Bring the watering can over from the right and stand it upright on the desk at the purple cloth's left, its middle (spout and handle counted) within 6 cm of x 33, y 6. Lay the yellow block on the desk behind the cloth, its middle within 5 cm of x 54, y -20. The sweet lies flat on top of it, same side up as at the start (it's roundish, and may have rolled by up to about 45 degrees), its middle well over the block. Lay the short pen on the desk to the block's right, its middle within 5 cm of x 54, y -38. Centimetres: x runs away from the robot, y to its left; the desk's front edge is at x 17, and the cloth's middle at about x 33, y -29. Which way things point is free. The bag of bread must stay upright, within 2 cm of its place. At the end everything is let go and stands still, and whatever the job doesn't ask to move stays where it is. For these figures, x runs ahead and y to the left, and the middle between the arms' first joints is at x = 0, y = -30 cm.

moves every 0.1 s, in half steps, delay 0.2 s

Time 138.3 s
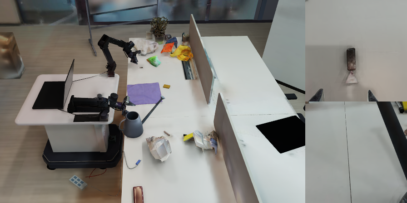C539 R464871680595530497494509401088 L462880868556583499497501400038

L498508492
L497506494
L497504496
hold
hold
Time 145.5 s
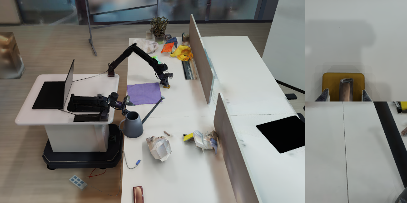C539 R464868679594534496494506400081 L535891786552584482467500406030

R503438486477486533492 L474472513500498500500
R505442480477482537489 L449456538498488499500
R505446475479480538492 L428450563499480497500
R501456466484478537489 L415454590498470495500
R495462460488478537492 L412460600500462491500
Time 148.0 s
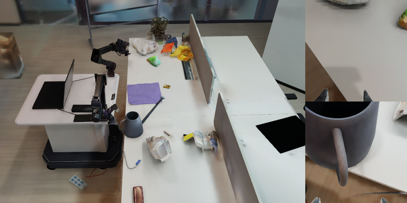C539 R433854628562577517538490408051 L436864886545565561581499441030

R503494511 L502506501
R503494511 L502506501
R503494511 L502506501
R503494511 L502506501
R502494508 L499506502
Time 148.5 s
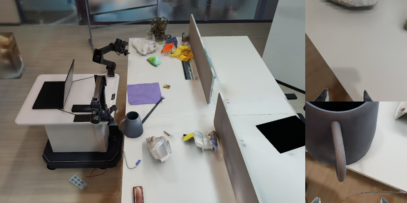C539 R433855627561577519540490409051 L435864888545564562581499442030

R502496505 L499504502
R503496504
hold
hold
hold
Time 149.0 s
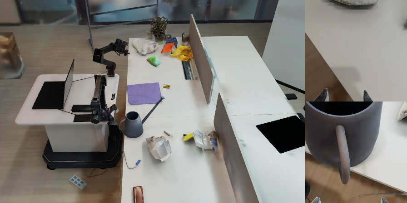C539 R433854628562576520540492409051 L435865888545565562581500442030

hold
R505502503501496494500
R512504507504492489500
R530518517513484484500
R543528526521480482500
R551538531521484487500
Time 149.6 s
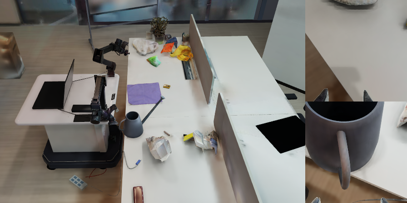C539 R434855629565573524542491410051 L435865888545565562581500442030

R551542531513490493500
R545540523505496498500
R539536517503500502500
R528528511
R523522508503502502500
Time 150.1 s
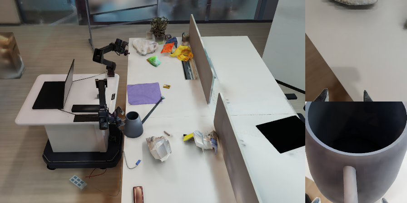C539 R445863637566564539551499414051 L435865888545565562581500442030

R512512502502502501460
R504504500500502500460
R502502501502502501463
R502500501502500501482
hold
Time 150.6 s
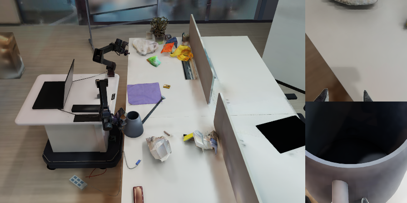C539 R449867638566564539551500414011 L435865888545565562581500442030

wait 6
R503488504
R505474507
R518454526
R532438545
R549432576502500492496
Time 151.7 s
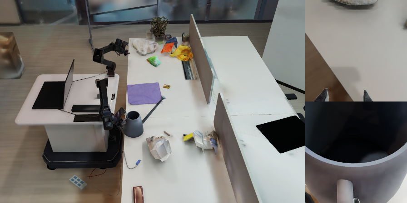C539 R449865639563567539551502414005 L435865888545565562581500442030

R557436596503500490496
R558444610507498488496
R554452613508498486496
R547458609508498486496
R542462606507496488496
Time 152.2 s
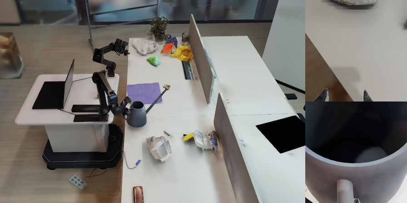C539 R457855659559570540555501417005 L435865888545565562581500442030

R538468601506496490496
R532472598505494491496
R528474598503494490496
R529474601502494488496
R529472601502494488496
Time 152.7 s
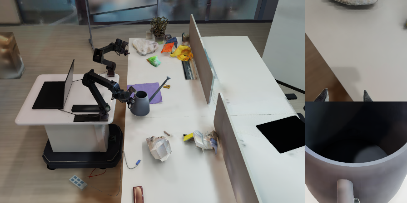C539 R463851685557569545560503420005 L435865888545565562581500442031

R530470599502496488496
R528470605503496486496
R527468611503494486496
R528466626504492484496
R528462635505492482496
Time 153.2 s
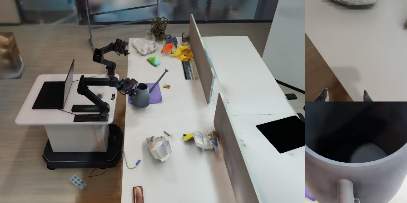C539 R464852710551571549567504426005 L435865888545565562581500442031

R528456646507492479496
R527452653510494478496
R524454658513494480496
R521454659514492483496
R517454658514492483496
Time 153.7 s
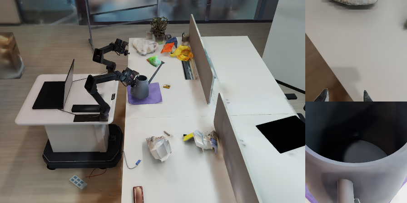C539 R463853743544573552575502434005 L435865888545565562581500442031

R513454661514492483496
R509458661516492484496
R508460662518490485496
R506464657518492485496
R503464655518492485496
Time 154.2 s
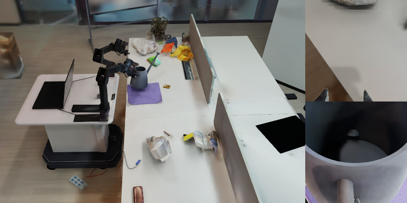C539 R461855778538573557583501444005 L435865888545565562581500442031

R502470641517494486496
R501474629517494486496
R505486606516496488496
R508496589514498487496
R513500562516500488496
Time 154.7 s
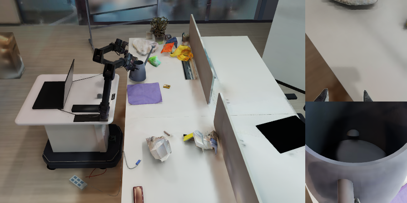C539 R457860809532572561588501453005 L435865888545565562581500442031

R515510543515502490496
R514512524512502491496
R513516514507502492496
R510512506504502493496
R510512503503502495496
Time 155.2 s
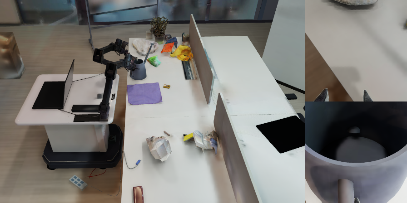C539 R457865819533568566589501454005 L435865888545565562581500442031

R509506500501502494540
R510504499500504496540
R509498500501504494534
R511486504504502493515
R511484504504502493500
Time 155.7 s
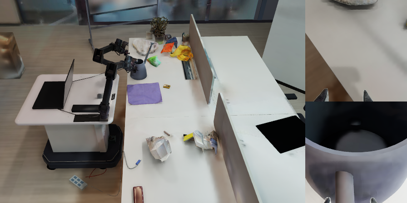C539 R456869819533568565589501454038 L435865888545565562581500442031

R511484504504502493500
R511484504506502494500
R507488504505502496500
R504492500
R503496499
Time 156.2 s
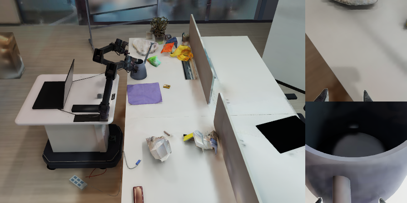C539 R457868820535567566589500453047 L435865888545565562581500442031

R501496498
R501496498
R501496498
hold
hold
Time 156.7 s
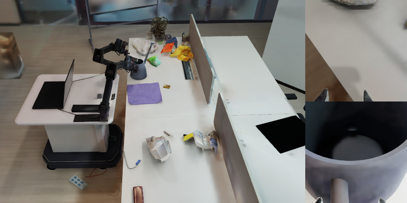C539 R458868820535566566588500453047 L435865888545565562581500442031

hold
R494486483
R489474466
R492456429497510501500
R497454395496518503500
R514464368494530503500
R527476357493536505500
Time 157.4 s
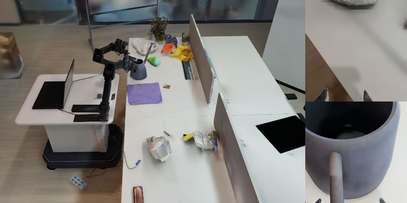C539 R456861810537566565587499451047 L435865888545565562581500442031

R542494351492542507500
R544502351493544508500
R551508352492546510500
R554512354492548510500
R555518357492548510500
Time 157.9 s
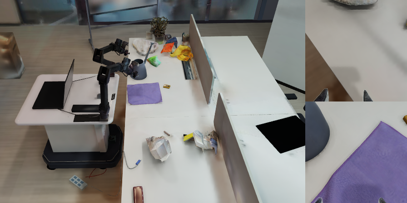C539 R464855776553569549569499427047 L435865888545565562581500442031

R555522357492548510500
R557524358494548510500
R558526358494548510500
R558530358496548511496
R557530360496548511500
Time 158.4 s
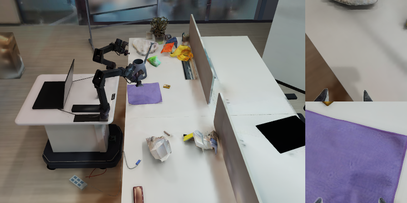C539 R478857742563574524536499407047 L435865888545565562581500442031

R555532364498546512500
R554534365499546513500
R555540368501546514500
R557540369501546514500
R559536370502544513500
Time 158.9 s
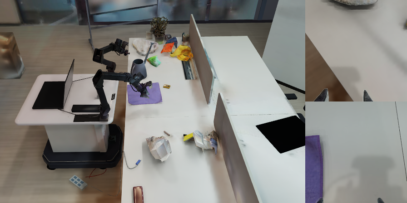C539 R493862708562578497496499400045 L435865888545565562581500442031

R559538370503544511500
R559540370505546512500
R559540370506546510500
R554542370506546510500
R551546371506544510500
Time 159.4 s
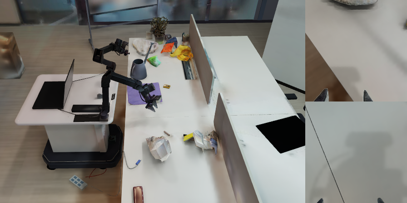C539 R508870675551583476459499409045 L435865888545565562581500442031

R544544385507540508500
R535540400507534508500
R523532430507526508500
R514528450505518507500
R503520479503510506500
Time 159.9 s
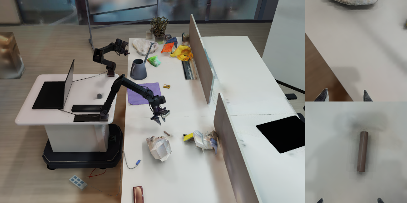C539 R520878647537586465432499426045 L435865888545565562581500442031

R497514494503504504500
R495510502
R497508501
R497508501
R497508501
R497508501
R497506501
hold
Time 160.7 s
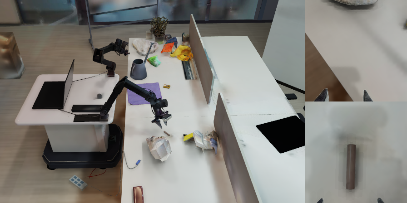C539 R521881642534587464428499430045 L435865888545565562581500442031

hold
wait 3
R513516493
R524534486500504500500
R530550480
R532554476
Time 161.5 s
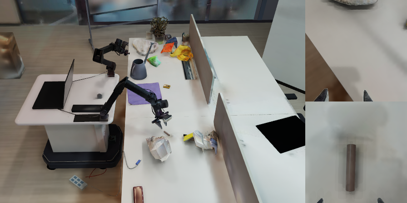C539 R522883641533588464428499431045 L435865888545565562581500442031

R528542479
R520532484
R514514492499500497488
R508508498499500497488
R503504499498500499467
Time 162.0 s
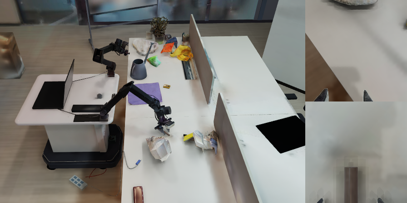C539 R527894637531588464426499432042 L435865888545565562581500442031

R500502500498500499472
R500504500499500502485
R500502500499500502495
R497502501499500502495
R497504501499500502495
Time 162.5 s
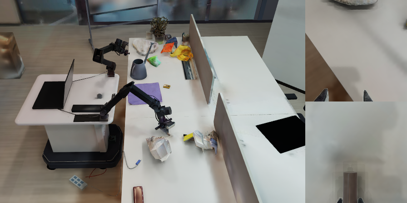C539 R528894637532587464426499432011 L435865888545565562581500442031

R497502501
hold
R497502501
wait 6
R500488509500496500490
R499474518500494500490
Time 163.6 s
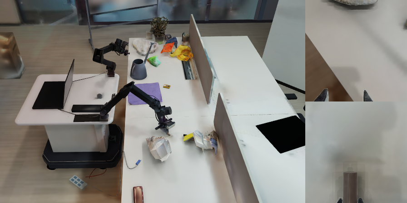C539 R528894637532587463426499433011 L435865888545565562581500442031

R503460548500484500490
R511444575500474496490
R519440609501460494490
R520444628501454494490
R521452640502450497490
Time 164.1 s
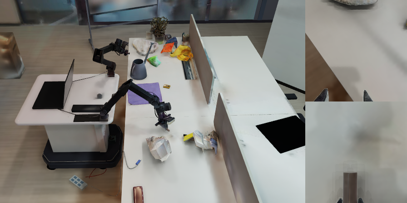C539 R527889647534588467434497425011 L435865888545565562581500442031

R519458643502448497490
R518462645500446496490
R520462644501448494490
R522466645501448494490
R521472647503448495490
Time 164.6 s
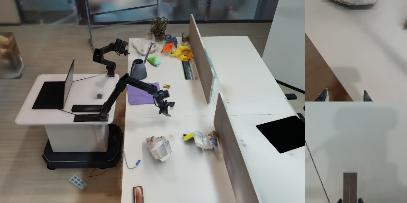C539 R529883680543589484469498405011 L435865888545565562581500442031

R519488646503446495490
R517498647502446497490
R517502642502450497490
R516506635502452497490
R514516615502458497490
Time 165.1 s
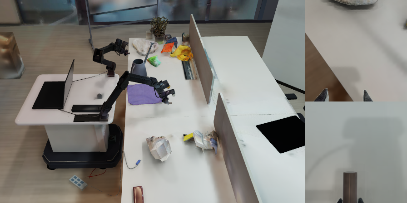C539 R532881715546589504510499401011 L435865888545565562581500442031

R513524599502464497490
R512530573503474495490
R513532555505480496490
R515526536506488494490
R513520521506492494490
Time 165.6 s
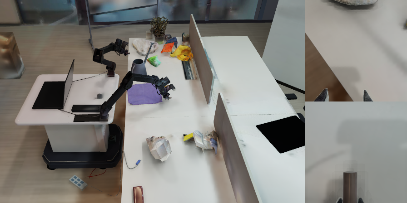C539 R533889737542589516538498407011 L435865888545565562581500442031

R514508512504496493490
R512504511504498493490
R510500508
R506500506
R503500504
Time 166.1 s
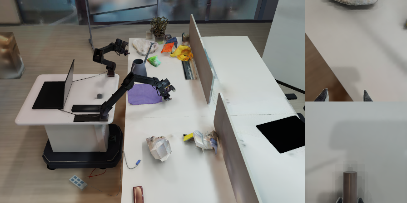C539 R535894740544588518541499409011 L435865888545565562581500442031

R503498504
R503500504
R501500503
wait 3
R501500503502498501529
R501498503502500501529
R502498501500500500523
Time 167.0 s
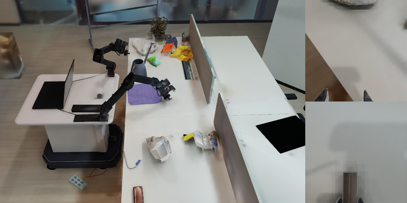C539 R535894740544588519541499409014 L435865888545565562581500442031

R502500497498502499505
R503500495
R503500495
hold
R492484493
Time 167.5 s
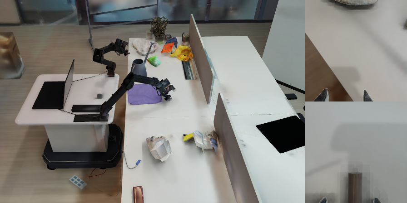C539 R535894741544588520542500409039 L435865888545565562581500442031

R483468490
R461438480
R448410478
R445406476
R442420477
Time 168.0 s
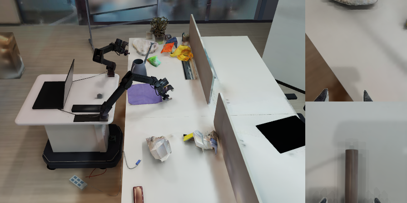C539 R529889738542589518542499409039 L435865888545565562581500442031

R453446481
R466458488
R482474495
R493484501
R500488504
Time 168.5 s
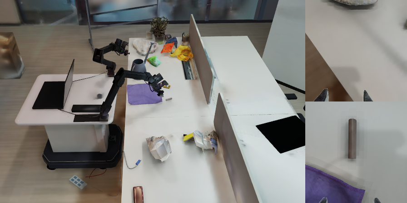C539 R518876733543588519541499409039 L435865888545565562581500442031

R500488504
R500488504
R500488504
R501490503
R501494503
R501496503
hold
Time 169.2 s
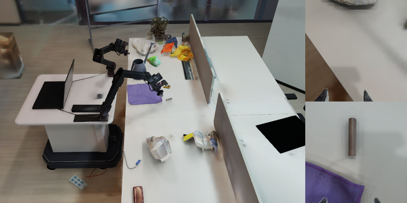C539 R518875733544588519541499409039 L435865888545565562581500442031

hold
hold
hold
hold
hold
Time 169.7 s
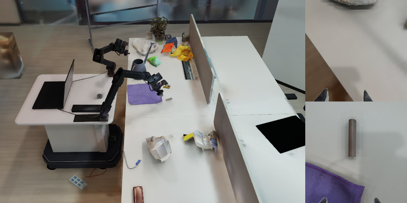C539 R518874733544588519541499409039 L435865888545565562581500442031

hold
hold
hold
hold
hold
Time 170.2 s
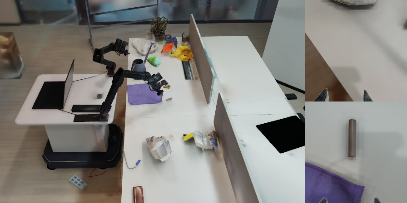C539 R518874733544588519541499409039 L435865888545565562581500442031

done
